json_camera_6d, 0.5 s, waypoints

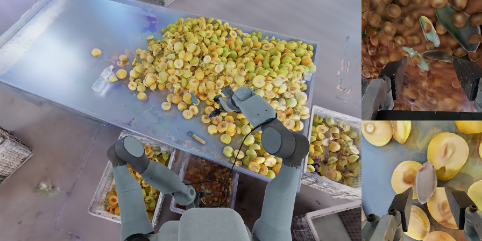R 191 -32 1229, -35 27 90, 81 -40 43, 41. L 111 444 1210, 32 35 88, -94 25 24, 54. Camera 1528, -2 -46 -89
{"right": {"position": [0.191, -0.032, 1.229], "rotation": [-0.479, -0.874, 0.082, 0.807, -0.402, 0.433], "gripper": 0.041}, "left": {"position": [0.111, 0.444, 1.210], "rotation": [0.132, 0.903, -0.408, -0.938, 0.248, 0.244], "gripper": 0.054}}

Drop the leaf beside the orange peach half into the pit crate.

{"right": {"position": [0.175, -0.025, 1.265], "rotation": [-0.418, -0.900, 0.126, 0.840, -0.330, 0.431], "gripper": 0.043}, "left": {"position": [0.111, 0.444, 1.210], "rotation": [0.134, 0.902, -0.410, -0.937, 0.250, 0.243], "gripper": 0.055}}
